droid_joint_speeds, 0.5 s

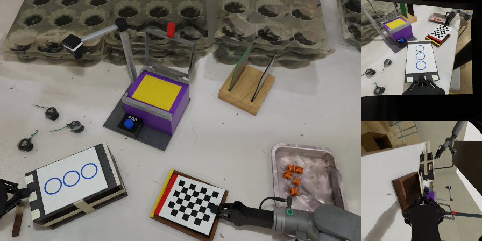R joints 44 79 -93 -119 -42 -21 -22, 262 -65 78, 24 94 -23, 20 19 96, 4. L joints -31 113 64 -100 -68 -17 -61, 302 375 134, 32 -72 -61, -91 -40 0, 0. Camera 125 21 752, 51 -1 -86, -3 -100 0

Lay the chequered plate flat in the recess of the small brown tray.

[-0.02, -0.05, -0.02, 0.10, -0.05, -0.01, -0.07, 1.00, 0.00, 0.00, 0.00, 0.00, 0.00, 0.00, 0.00, 1.00]
